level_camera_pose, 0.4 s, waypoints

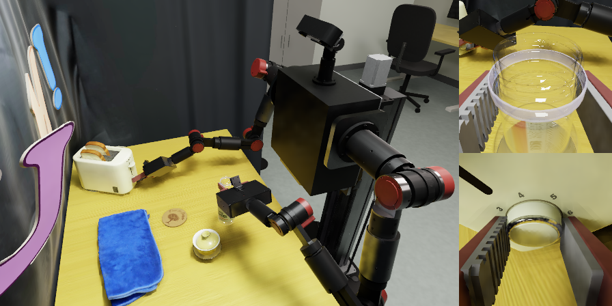R -388 801 973, -88 43 -19, 15 63 76, 28. L -9 644 757, -45 27 85, 88 0 47, 40. Base. Head 0 57. Camera 847, 0 56 83, 100 0 0
R403700493412543481515563576028 L498661439455527585588500547040 B500500500 E500500

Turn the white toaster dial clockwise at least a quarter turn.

R403700494420544460512578561023 L498661439455527585588500547035 B500500501
